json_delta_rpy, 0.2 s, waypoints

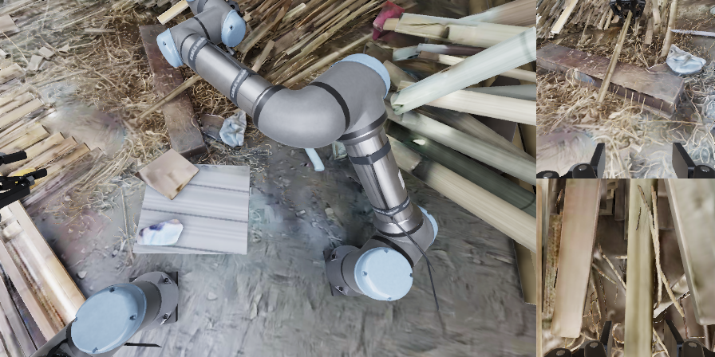R 827 14 116, 28 -21 -94, -83 -55 -12, 48. L 334 466 285, 62 -51 -60, -70 -70 -14, 60. Camera 75 -1 765, 33 -11 -94, -13 -99 7

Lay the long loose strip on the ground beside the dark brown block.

{"right": {"position": {"x": 0.1, "y": 0.3, "z": 1.3}, "grip": 0.51}, "left": {"position": {"x": 0.0, "y": 0.0, "z": -0.1}, "rotation": {"roll": 0.0, "pitch": -0.1, "yaw": 0.0}}}
